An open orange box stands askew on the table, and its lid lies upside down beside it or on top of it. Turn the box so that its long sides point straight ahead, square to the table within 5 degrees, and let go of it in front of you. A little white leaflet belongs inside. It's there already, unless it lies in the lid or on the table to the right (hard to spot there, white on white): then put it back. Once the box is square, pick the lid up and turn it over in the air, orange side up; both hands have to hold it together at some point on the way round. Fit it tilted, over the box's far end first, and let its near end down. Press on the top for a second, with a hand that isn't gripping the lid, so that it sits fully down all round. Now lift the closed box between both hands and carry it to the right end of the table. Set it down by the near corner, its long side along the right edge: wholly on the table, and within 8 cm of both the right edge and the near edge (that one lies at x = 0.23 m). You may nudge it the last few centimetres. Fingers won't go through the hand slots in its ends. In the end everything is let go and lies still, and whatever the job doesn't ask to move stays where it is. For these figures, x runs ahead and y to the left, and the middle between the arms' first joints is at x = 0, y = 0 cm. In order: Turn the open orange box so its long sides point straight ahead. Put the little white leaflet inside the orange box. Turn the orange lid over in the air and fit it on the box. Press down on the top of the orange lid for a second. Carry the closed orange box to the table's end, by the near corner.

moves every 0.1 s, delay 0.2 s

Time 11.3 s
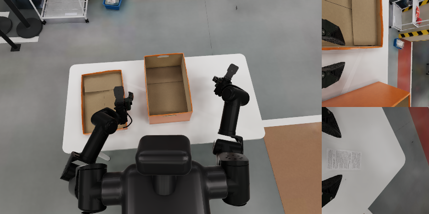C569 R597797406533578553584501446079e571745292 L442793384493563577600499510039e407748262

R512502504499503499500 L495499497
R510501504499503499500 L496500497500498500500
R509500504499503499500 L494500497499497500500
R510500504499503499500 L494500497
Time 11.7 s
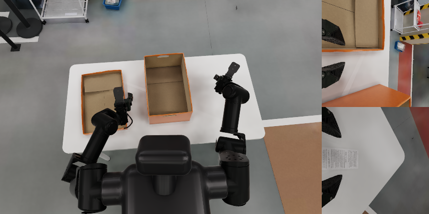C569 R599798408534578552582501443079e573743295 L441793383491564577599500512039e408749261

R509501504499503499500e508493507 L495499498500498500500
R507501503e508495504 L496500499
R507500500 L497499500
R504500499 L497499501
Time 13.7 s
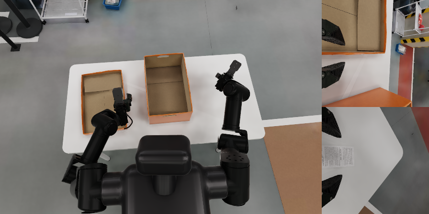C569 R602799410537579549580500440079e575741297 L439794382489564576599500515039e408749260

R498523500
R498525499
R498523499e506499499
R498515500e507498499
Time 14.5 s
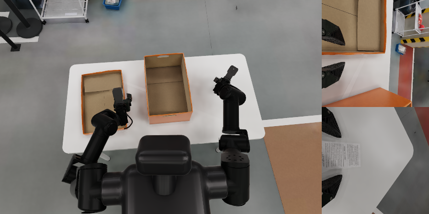C569 R602810410537578550580500440066e576741297 L439794382489564576599500515039e408749260

R500503497500500501488
R499503497499500501491
R499503497499500500491
R498503497499500500491
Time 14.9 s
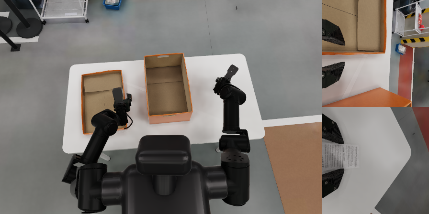C569 R602809410537578550580500440056e576741297 L439794382489564576599500515039e408749260

R496493497
R494483497
R490464501
R487451501
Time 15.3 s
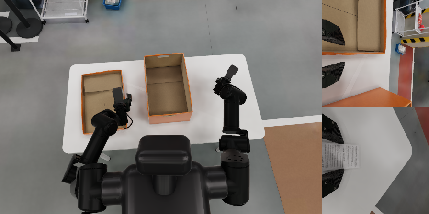C569 R601805408538579548580498440056e576741296 L439794382489564576599500515039e408749260

R487450503
R488455503e502496504
R492474503e504497503
R498490503
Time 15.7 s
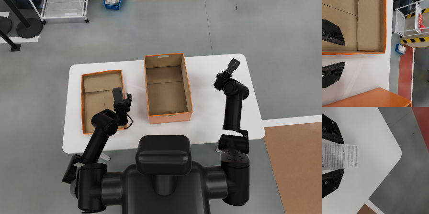C569 R597789408537579548580499440056e576741297 L439794382489564576599500515039e408749260

hold
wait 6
R494495500500499500490
R488491499500498500490
R473482499501495501490
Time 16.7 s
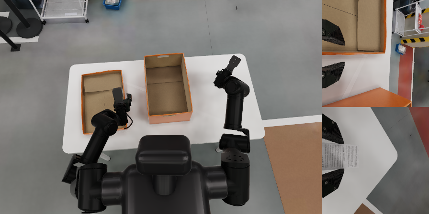C569 R596786408537579549581499441056e576741297 L439794382489564576599500515039e408749260

R462475498501494501490
R461477499501494501490
R463481499501494501490e493500503
R465484499500495500490e495499503
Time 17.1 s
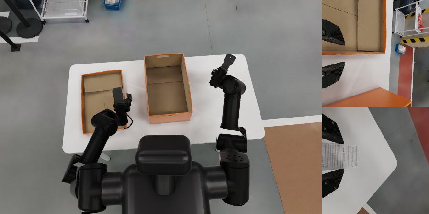C569 R583778407533579552585500447056e573741298 L439794382489564576599500515039e408749260

R466487499500495499490
R464488499501494500490
R462490498501494501490
R477494499500496501490
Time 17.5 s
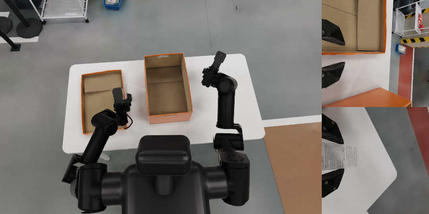C569 R570773406529579554589499454056e569741299 L439794382489564576599500515039e408749260

R476495499500496500490e501498503
R471492498500496500490e501497503
R464491498500494499490
R478493500501496500490
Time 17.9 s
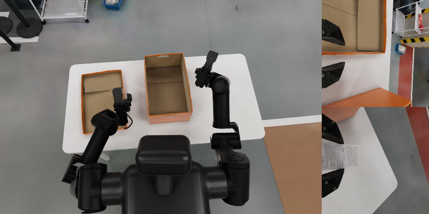C569 R558771405525579556591500459056e566741300 L439794382489564576599500515039e408749260

R475494499500496501490
R470493498500495500490e499496505
R461491498500494500490e500494507
R480495499500496499490
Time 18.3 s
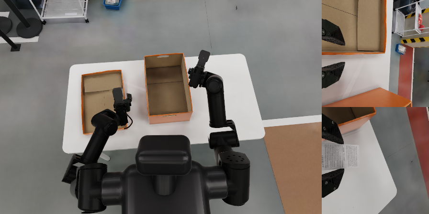C569 R545767405521579558594500466056e564741301 L439794382489564576599500515039e408749260

R479496499500496500490
R471495498500496500490
R462494498500495500490e461501500
R457499496500494503490e479499501
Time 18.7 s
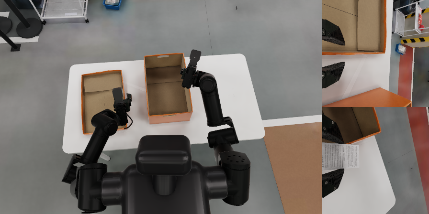C569 R535765404518578559596498472056e559740302 L439794382489564576599500515039e408749260

R462503497500494501490
R464505497500494500490
R467513498500495500490
R471522498500496500490e506499501
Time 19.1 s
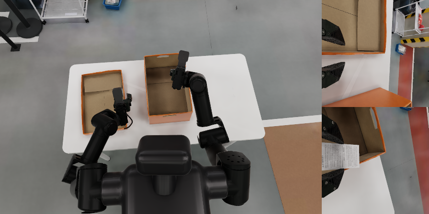C569 R521766403513579560598500479056e553740303 L439794382489564576599500515039e408749260

R479522497499497499490e510499502
R490527498
R493532501
R495539499
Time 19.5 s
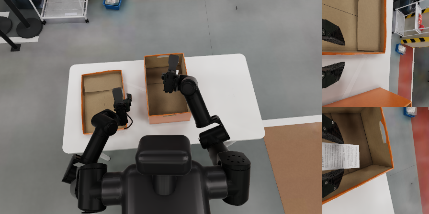C569 R512774403510579561599500483056e554740303 L439794382489564576599500515039e408749260

R495539498e512502498
R495538498e513500500
R498538499
R499523500
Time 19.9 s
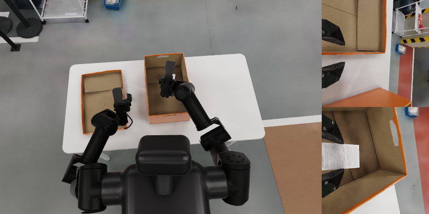C569 R509791403510579561599500483056e555741301 L439794382489564576599500515039e408749260

R498524498
R494529500e502499502
R496524497e505497504
R501513500
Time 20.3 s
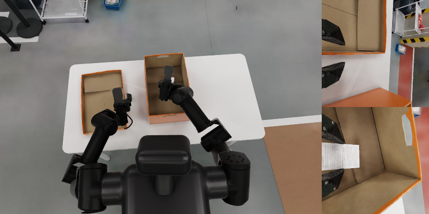C569 R507802402510579560599500483056e556741301 L439794382489564576599500515039e408749260

R501509503
R500507501501500500516
R499502500500500500516
R499497501500500500513e508494507
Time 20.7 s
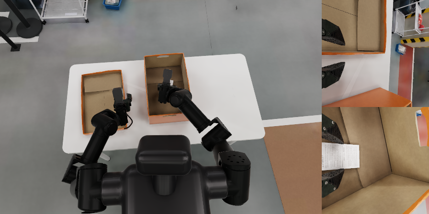C569 R507805402511579561599500483057e557740302 L439794382489564576599500515039e408749260

R500493501500500500505e510493508
R507481503
R507470502
R509454504
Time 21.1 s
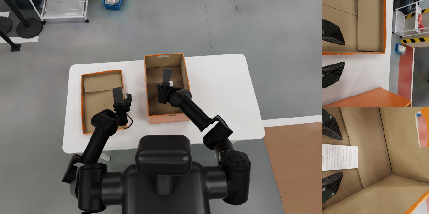C569 R507800402511579560599499484070e560738304 L439794382489564576599500515039e408749260

R513445505
R514440507
R515440506e518483514
R513446505e517482514
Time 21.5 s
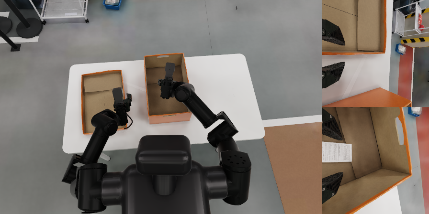C569 R512780402510580560599499484070e565735307 L439794382489564576599500515039e408749260

R513452506
R507473503
R503489503
hold
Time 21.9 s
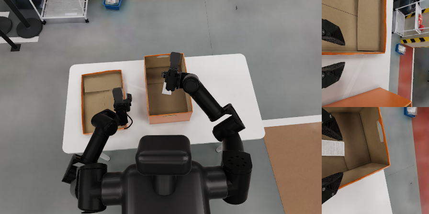C569 R515765403510579561599500484070e569731311 L439794382489564576599500515039e408749260

hold
R500499499501500501500 L500503500
R499497498502499501500 L500506500
R498494495505498502500 L501514499
R497492493507498502500e518503492 L501522498
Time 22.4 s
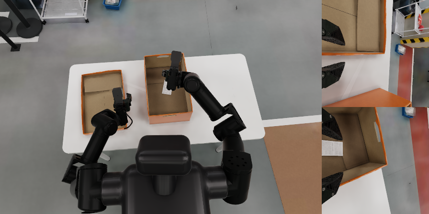C569 R515764402509577563599501485070e571731310 L439795383488564576599500515039e408750259

R497491489509497503500e522505488 L502525497
R496489487511496503500 L503523497
R496488485511496503500 L503517498
R494488484511496503500 L503512498
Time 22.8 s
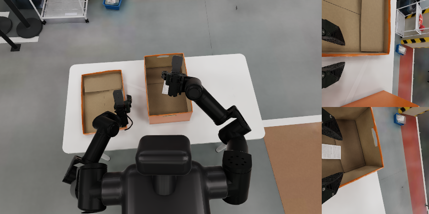C569 R514760399504570572599506488070e577733305 L438802383488564576599500515039e409750259

R494488484512496504500 L503506498499500500461
R494489483511495504500 L503503498499500500461
R495489483511495503500 L504495500500500499471
R495487485511496503500 L504488501501499498490
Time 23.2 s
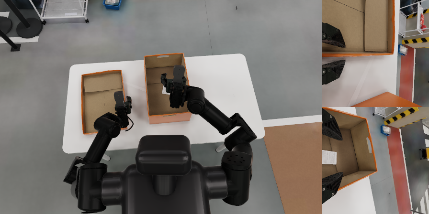C569 R511754393496557582599513496070e583737298 L438804382488564576599500516010e410750259

R495490485510496503500 L507475504501499496494
R496491487509496503500 L509466505501499495495
R497494489507497502500 L509467506502499495495
R497493490506498502500 L508467507502499495496
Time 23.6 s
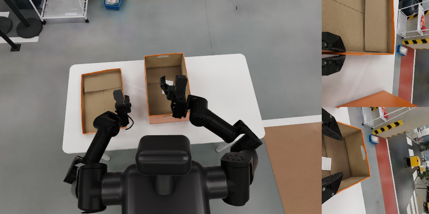C569 R509748387489542590598517505070e590739290 L440795383489564576598496518005e410750260

R496492489507497503500 L508465507502498495497
R496492489508497503500e506505483 L507461508503498495497
R497494489507497502500e505505484 L508462508503498494498
R496493489507497503500 L507461510503497493498
